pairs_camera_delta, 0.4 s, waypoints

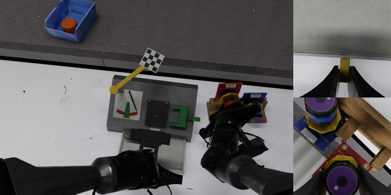R 213 21 805, 29 -48 83, -71 47 52, 34. L 3 188 772, 5 27 96, 99 13 -9, 10. Camera 758, 0 -58 -81

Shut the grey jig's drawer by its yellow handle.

R: position x=+2 y=-4 z=-4 rotation rx=+0.9 ry=-0.3 rz=+1.0 grip=-34 | L: position x=+0 y=-4 z=+0 rotation rx=+0.7 ry=-0.1 rz=-0.3 grip=-9
